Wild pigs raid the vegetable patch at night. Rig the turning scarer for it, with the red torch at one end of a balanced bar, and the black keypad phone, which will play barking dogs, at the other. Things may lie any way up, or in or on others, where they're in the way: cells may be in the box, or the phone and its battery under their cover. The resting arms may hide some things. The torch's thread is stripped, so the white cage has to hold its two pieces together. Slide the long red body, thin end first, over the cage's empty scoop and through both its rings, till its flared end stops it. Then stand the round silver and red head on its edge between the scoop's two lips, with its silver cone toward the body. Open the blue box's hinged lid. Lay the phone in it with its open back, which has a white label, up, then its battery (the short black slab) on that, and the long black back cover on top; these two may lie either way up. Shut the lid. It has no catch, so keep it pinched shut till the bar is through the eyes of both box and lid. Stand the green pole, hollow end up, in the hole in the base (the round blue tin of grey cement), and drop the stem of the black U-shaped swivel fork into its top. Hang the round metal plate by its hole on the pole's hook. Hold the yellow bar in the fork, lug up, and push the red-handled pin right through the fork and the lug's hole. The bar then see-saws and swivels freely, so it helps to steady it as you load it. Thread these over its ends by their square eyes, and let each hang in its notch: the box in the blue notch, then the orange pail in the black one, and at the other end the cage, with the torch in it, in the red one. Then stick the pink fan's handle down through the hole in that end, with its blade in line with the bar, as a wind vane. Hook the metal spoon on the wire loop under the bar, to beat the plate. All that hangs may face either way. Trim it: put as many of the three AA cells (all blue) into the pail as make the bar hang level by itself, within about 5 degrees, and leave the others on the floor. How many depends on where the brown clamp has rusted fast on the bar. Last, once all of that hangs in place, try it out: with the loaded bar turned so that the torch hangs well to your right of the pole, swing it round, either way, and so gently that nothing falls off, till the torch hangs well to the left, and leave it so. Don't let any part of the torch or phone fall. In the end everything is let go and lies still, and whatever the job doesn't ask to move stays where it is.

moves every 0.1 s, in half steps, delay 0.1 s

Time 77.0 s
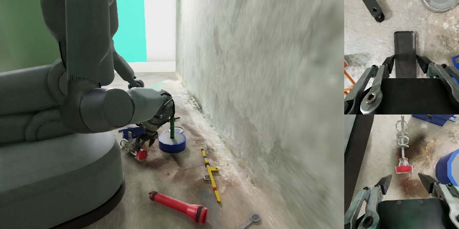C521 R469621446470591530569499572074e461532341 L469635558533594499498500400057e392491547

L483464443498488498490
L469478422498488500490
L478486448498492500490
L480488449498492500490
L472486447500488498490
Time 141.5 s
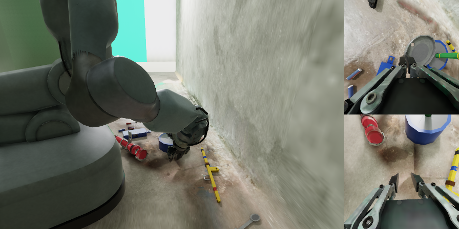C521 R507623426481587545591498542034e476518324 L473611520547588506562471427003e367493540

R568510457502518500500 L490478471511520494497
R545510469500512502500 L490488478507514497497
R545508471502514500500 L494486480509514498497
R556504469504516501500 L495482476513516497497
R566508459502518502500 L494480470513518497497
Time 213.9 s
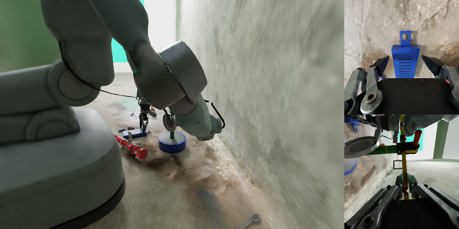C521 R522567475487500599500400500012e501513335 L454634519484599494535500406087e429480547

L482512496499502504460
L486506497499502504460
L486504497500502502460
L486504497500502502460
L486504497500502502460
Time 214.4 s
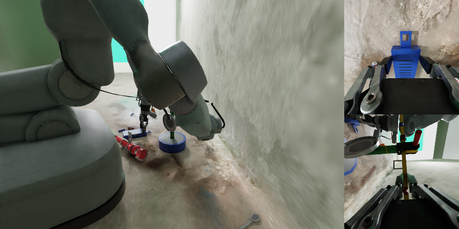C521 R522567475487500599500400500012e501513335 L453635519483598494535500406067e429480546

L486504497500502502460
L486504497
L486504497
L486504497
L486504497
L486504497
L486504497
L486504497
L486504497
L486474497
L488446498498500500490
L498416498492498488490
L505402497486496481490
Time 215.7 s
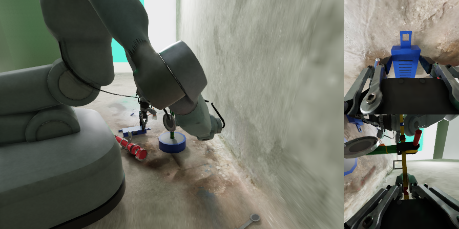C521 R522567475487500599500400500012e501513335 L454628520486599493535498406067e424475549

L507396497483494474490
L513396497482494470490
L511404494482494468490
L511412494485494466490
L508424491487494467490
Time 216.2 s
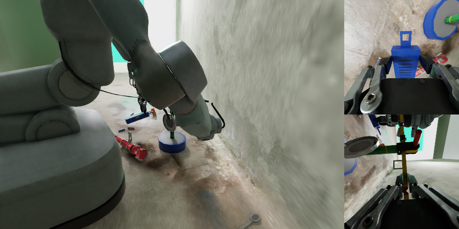C521 R522567475487500599500400500012e501513335 L459603522514597480537476410067e396458555

L506436491487494467490
L502450488489492465490
L500460492491492465490e402504471
L497470485493492466490
L499476487495492464490
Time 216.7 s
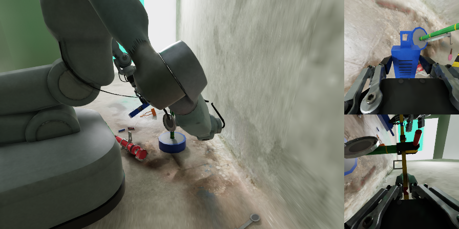C521 R522567475487500599500400500012e501513335 L462589522544586474531458415067e370455551

L493484482497494465490
L487492483499496467490
L483498482501498467490
L482500486505500466490
L479508481510504469490
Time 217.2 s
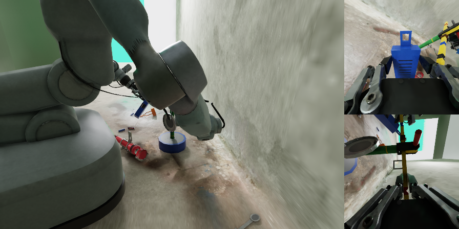C521 R522567475487500599500400500012e501513335 L466581521573564477519449416067e362456548

L477512481512508470490
L476514479514510472490
L473520480519510475490e525544505
L474518478521514478490e477554485
L475514481519514477490
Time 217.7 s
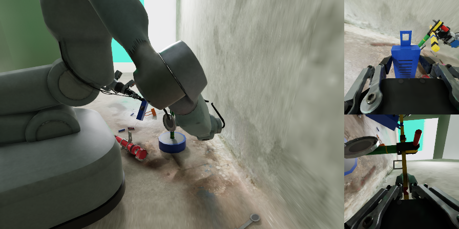C521 R522567475487500599500400500012e501513335 L463581517589541478495460408067e369465550

L473506490521516476490
L468504485525520477490e407556438
L457504483531526478490e406548433
L452502484535530479490e406542429
L448502487534530483490e416532433
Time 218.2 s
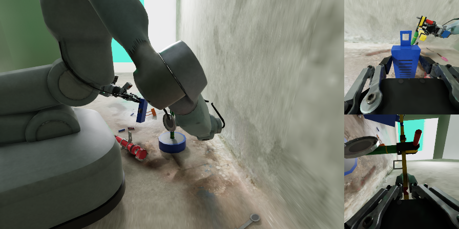C521 R522567475487500599500400500012e501513335 L461581512591529469475477406067e356476541

L448506493531526488490e430520443
L459504500524518493490e450512457
L481502502511508498490
L498500491504504499490
L505500485502504498490
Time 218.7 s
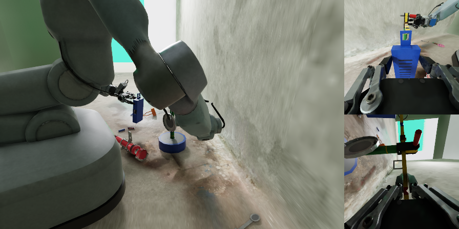C521 R522567475487500599500400500012e501513335 L454581510587528459458498409067e345480531

L508500483502504498490e484518478
L510498482502506498490e481520474
L506496489
L502498492
L498500491
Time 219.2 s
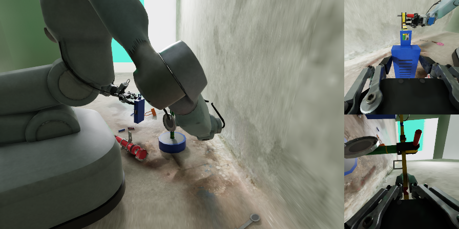C521 R522567475487500599500400500012e501513335 L456581508586528457455500410067e343483528

L498500489
L498500489
L499500494
L499502496
L499502496
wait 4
L503502496
L509502494498500498490
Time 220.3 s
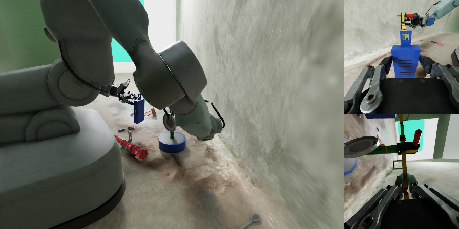C521 R522567475487500599500400500012e501513335 L456581507586528457455500411067e342484528

L511500494e490526478
L513500499e488528471
L514500503498500498490
L512498500
L507500504
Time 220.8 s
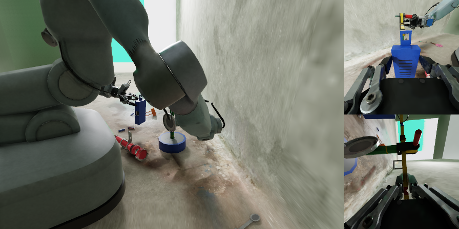C521 R522567475487500599500400500012e501513335 L458581505586526456454499411067e341489523

L503500505e494510489
L503500505e494510489
L501500506
hold
hold
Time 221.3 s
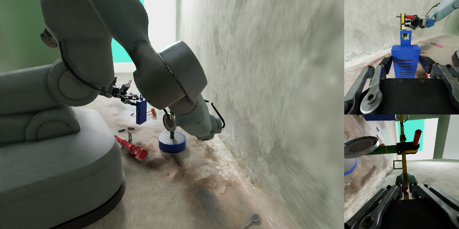C521 R522567475487500599500400500012e501513335 L459581506586526456455499411067e340490522

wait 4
L504496499
L508494500
L506494499e495510487
L504496501e495510487
hold
hold
hold
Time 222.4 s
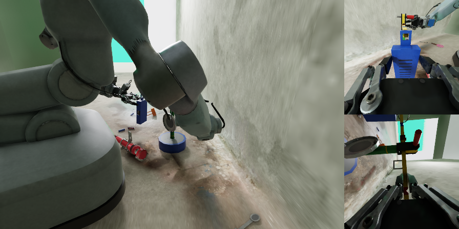C521 R522567475487500599500400500012e501513335 L460580506586526456455499411067e339492520

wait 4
L505500497
L509500496
L511498496e495522476
L513498497e492526470
L513496497
L513498497
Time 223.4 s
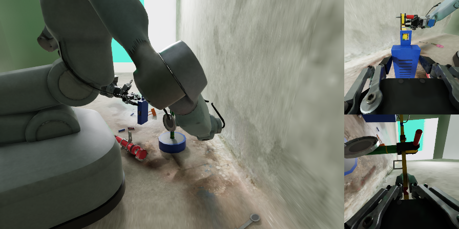C521 R522567475487500599500400500012e501513335 L462581504586526456454499411067e339495516

L511498498
L513498497498500498490e497522477
L515498495e498526471
L515498499
L513498499500498498490
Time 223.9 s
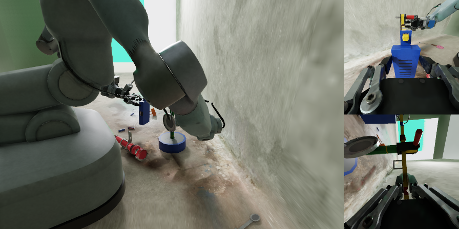C521 R522567475487500599500400500012e501513335 L464581503586525455454498411067e338498513

L515496497
L515498497e503522478
L515498495499500496490e503526474
L517496495
L514500501
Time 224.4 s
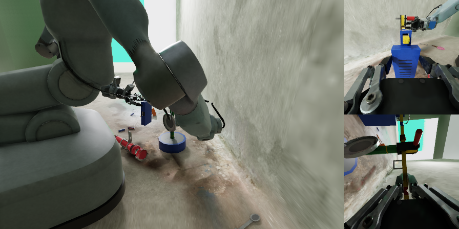C521 R522567475487500599500400500012e501513335 L467580501587523456455499411067e339503508

L513500497
L515500495498500498490e504522480
L515498495e505524477
L514498501
L514500501500498498490
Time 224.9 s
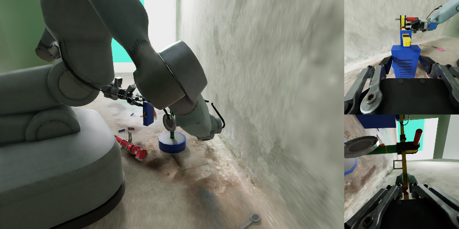C521 R522567475487500599500400500012e501513335 L470580500587522455454499411067e340507505

L515498497
L515500497498500498490
L515500495e510520482
L513500497498498498490e506520479
L513498499
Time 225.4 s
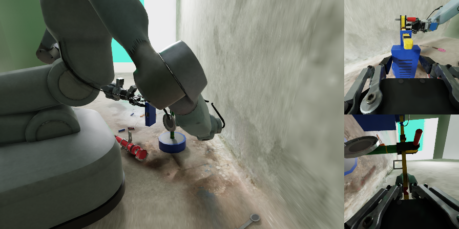C521 R522567475487500599500400500012e501513335 L473580498587521455454499411067e342510503

L515500499501500496490
L515498497
L513500495
L513502495498500500490e508518483
L515500495e510520480
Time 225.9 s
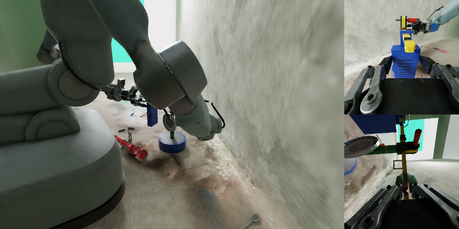C521 R522567475487500599500400500012e501513335 L476580497587519455454499411067e343512501

L515498499498498498490
L515498499
L515500497498500498490
L515500497
L515500495499498496490
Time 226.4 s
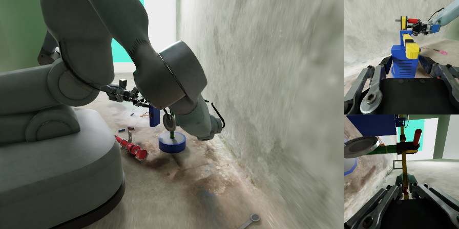C521 R522567475487500599500400500012e501513335 L479580496588518455454499411067e345515498

L513500497
L513502495
L515500497
L515500495e512516484
L509504498e512516484
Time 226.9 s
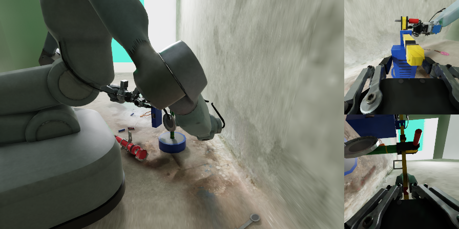C521 R522567475487500599500400500012e501513335 L482580494588516455455499411067e347518497

L506506501
L503506505
hold
hold
hold
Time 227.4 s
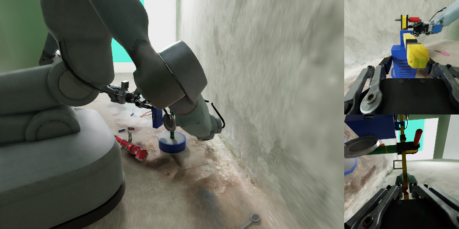C521 R522567475487500599500400500012e501513335 L483581494588516455455499411067e348519495

L500500502498500498515
L500500500498500498515
L500502500500500500513
L500502498500500502505
hold
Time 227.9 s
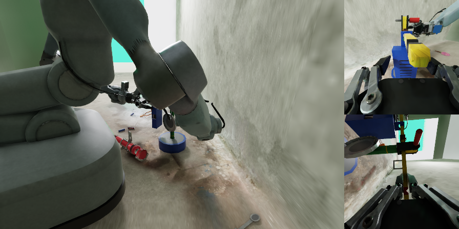C521 R522567475487500599500400500012e501513335 L483581494588514455455500411079e348520495

hold
hold
L473500511
L446500523
L431504535
L431506535
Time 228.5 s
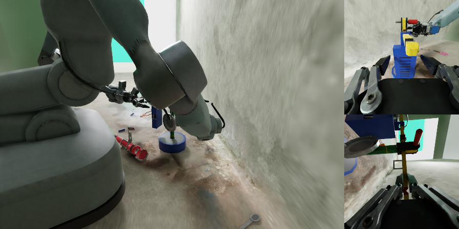C521 R522567475487500599500400500012e501513335 L477580497588514455455499411080e345517496

L433506535e478484489
L433508535e481490484
L437506538504498499461
L437506538510500500461
L463508531522502501472
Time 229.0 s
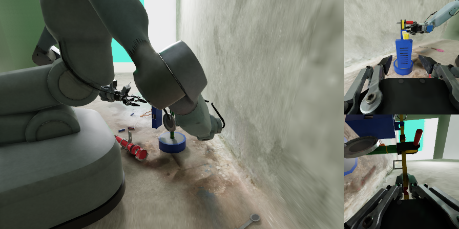C521 R522567475487500599500400500012e501513335 L463580504588514455454501411070e340513495

L489508524533504499490e496508473
L505502517538504496500e500518459
L510498522538502494500
L507498524538504496500
L506500522535506497500
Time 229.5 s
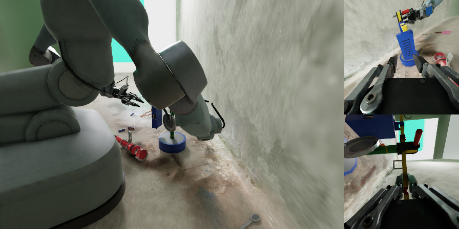C521 R522567475487500599500400500012e501513335 L459583510587526458452526416042e339513490

L503498523535506497500
L503496527537508498500e503510478
L500494531537508498500e488482516
L501492535536508495500
L494498527537514500500
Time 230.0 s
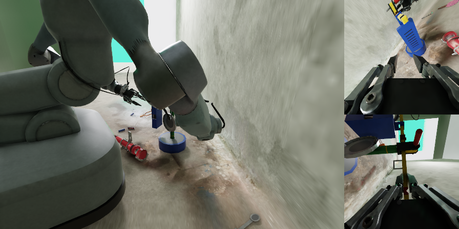C521 R522567475487500599500400500012e501513335 L460583518585538464448554433042e338513489

L487508516534516505500e488456549
L493500523533512501500
L493496531536514501500
L495494536535514499500e494468529
L496492538535514499500e493458542
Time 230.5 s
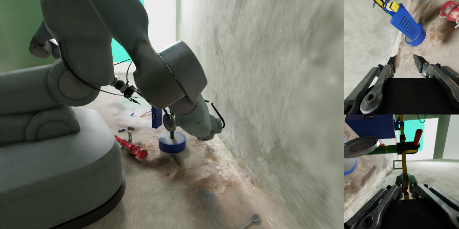C521 R522567475487500599500400500012e501513335 L459583527581550469441573464042e334501503

L488502536534514503500
L491502535532514503500
L491500541534516503500e502460541
L493500543535518501500e503446556
L487508540534520505500
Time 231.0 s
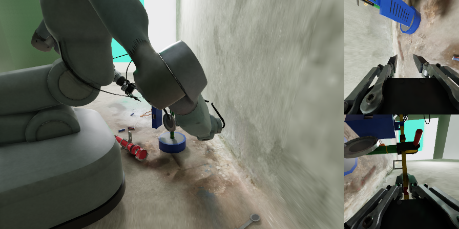C521 R522567475487500599500400500012e501513335 L457583537577559476438578493042e333494510

L482514537531518507500
L485510544532518505500e512448550
L487510550532518505500e517436563
L480520547531520509500
L479522543529520508500
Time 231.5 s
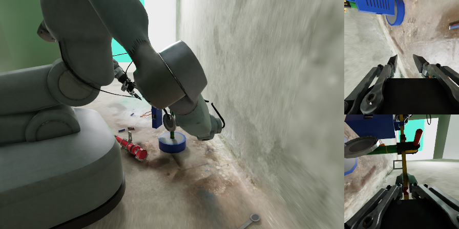C521 R522567475487500599500400500012e501513335 L455585549570569483438571532042e337481523

L483516550531520509500e525454546
L487516554531520509500e531452549
L481524551531522509500
L479530553529522508500
L480534557529522510500
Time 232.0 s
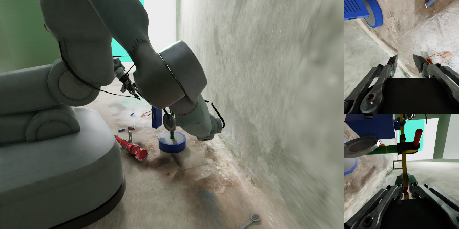C521 R522567475487500599500400500012e501513335 L450590561563577491443554562042e342475532

L483536562529520508500
L483542560527520508500
L480548557525520509500
L487532544517512506500
L487534542513510505500
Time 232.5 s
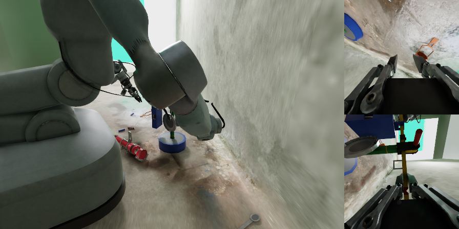C521 R522567475487500599500400500012e501513335 L446600575556583498454532583042e347481533

L484548546515516507500
L482552549516514510500
L481550551517512508500
L482552549517514508500
L480552547514514509500
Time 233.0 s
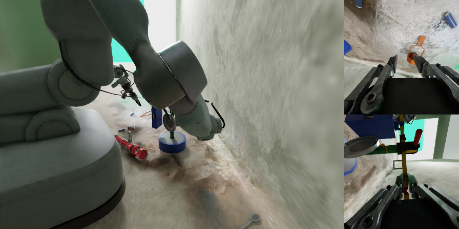C521 R522567475487500599500400500012e501513335 L442612585550586503465517592042e353490533

L489532532509508506500
L490526531507506504500
L488528526509508504500
L487528524507506504500
L492522519505506503500
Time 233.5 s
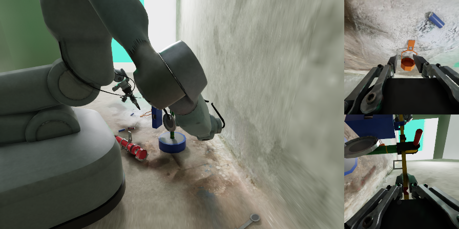C521 R522567475487500599500400500012e501513335 L439620593547588507473507596042e359496534

L492518517505504503500
L493514515
L494514511504502503500
L494512511504504503500
L496512511504504503500
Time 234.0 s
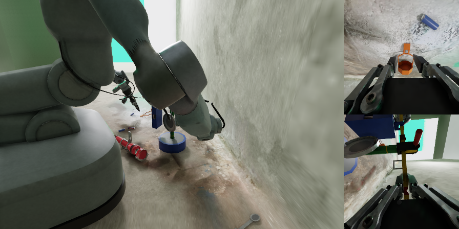C521 R522567475487500599500400500012e501513335 L438624596545589508477502597042e362499534

L493512513504502503500
L496508507
L498504502
hold
hold
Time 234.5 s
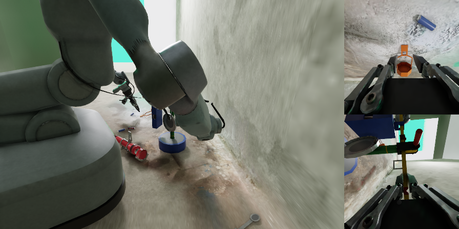C521 R522567475487500599500400500012e501513335 L437626598544589509479500598042e364500534

L502508500
L504516501
L504520499
L502520502
L502520502500502500500
L502516502
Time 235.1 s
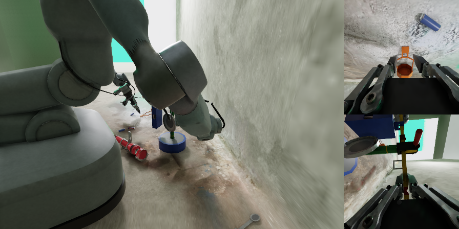C521 R522567475487500599500400500012e501513335 L439630598544589509479500598042e367503533

L501516504
L504516503
L504518501
L502516502
L501516504
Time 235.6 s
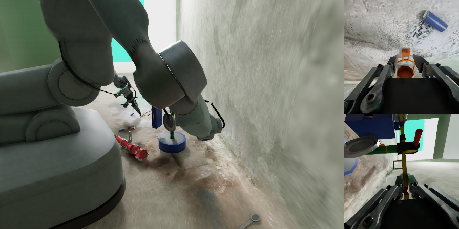C521 R522567475487500599500400500012e501513335 L440634598545589509480500598042e372506533

L502516502
L502516500
L502514502
L499508504
L498504502500500500460
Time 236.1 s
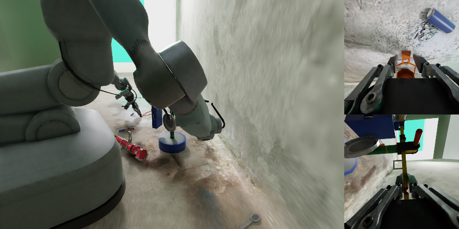C521 R522567475487500599500400500012e501513335 L441637598545589509480500598042e375509532

L498502502500500500460
L498502500500500502469
L498502500500500502477
L498502500500500500477
L498502498500500500477
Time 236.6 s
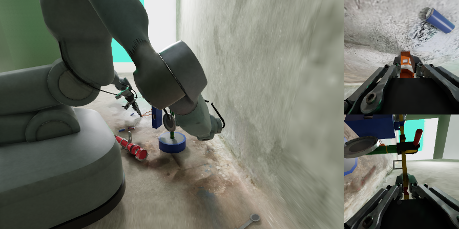C521 R522567475487500599500400500012e501513335 L441638599544589509480500598023e376509532

hold
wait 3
L499472496498498500490
L500444492
L514434472489490494490
L528442443480480488490
